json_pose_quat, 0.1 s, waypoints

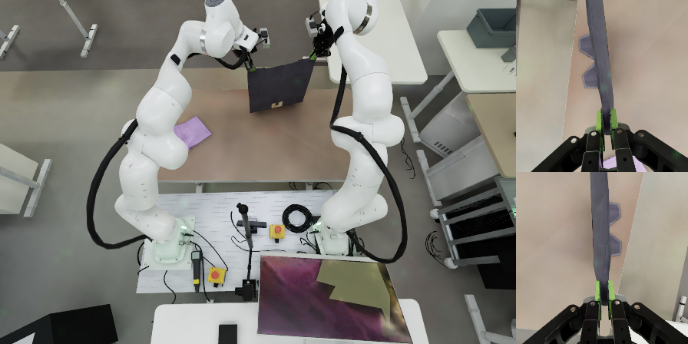R 674 -298 368, 8 37 -93, 96 22 17, 11. L 609 -21 369, 17 -31 -94, -97 -22 -11, 11. Camera -240 -25 1150, 41 -1 -91, -3 -100 0
{"right": {"position": [0.674, -0.298, 0.368], "rotation": [0.082, -0.601, -0.776, -0.173], "gripper": 0.011}, "left": {"position": [0.609, -0.021, 0.369], "rotation": [0.065, 0.762, -0.622, 0.168], "gripper": 0.011}}

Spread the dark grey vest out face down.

{"right": {"position": [0.641, -0.306, 0.355], "rotation": [0.120, -0.611, -0.772, -0.126], "gripper": 0.000}, "left": {"position": [0.576, -0.028, 0.356], "rotation": [0.109, 0.769, -0.615, 0.136], "gripper": 0.000}}
